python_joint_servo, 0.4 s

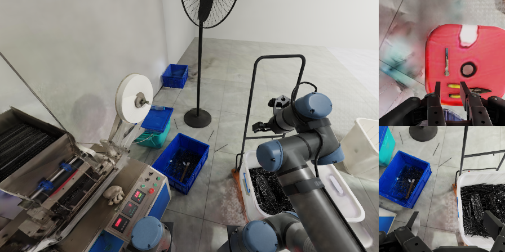R joints -72 -54 -112 -76 82 16, 376 -281 1113, 48 0 -88, -1 -100 -1, 87. L joints 160 -144 -104 -23 90 228, -328 -287 486, 0 0 -100, 37 -93 0, 29. Camera -118 43 1648, 69 4 -72, 5 -100 -1
right.servo_j([-1.262, -0.944, -1.962, -1.326, 1.431, 0.272])
right.gripper.move(0.087)
left.servo_j([2.788, -2.508, -1.820, -0.394, 1.568, 3.972])
left.gripper.move(0.029)

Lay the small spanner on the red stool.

finish()
